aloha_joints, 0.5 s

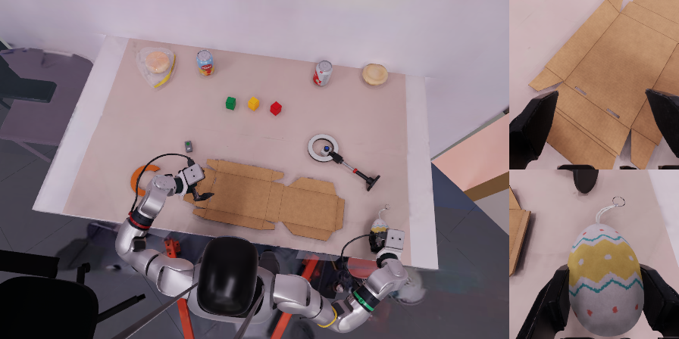R joints 14 -50 -54 3 17 46 55, 201 -446 67, 78 -8 -62, -7 -100 4, 53. L joints -33 64 -7 -18 -36 56 -54, 305 136 103, 37 -65 -67, -86 -51 1, 84. Camera 2 -39 1057, 36 2 -93, 10 -99 2
[-0.575, 1.113, -0.123, -0.307, -0.626, 0.974, -0.935, 1.00, 0.238, -0.869, -0.934, 0.052, 0.293, 0.794, 0.964, 0.64]

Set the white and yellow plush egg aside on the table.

[-0.575, 1.113, -0.123, -0.307, -0.626, 0.974, -0.935, 1.00, 0.150, -0.971, -0.938, 0.412, 0.228, 0.679, 0.932, 0.56]
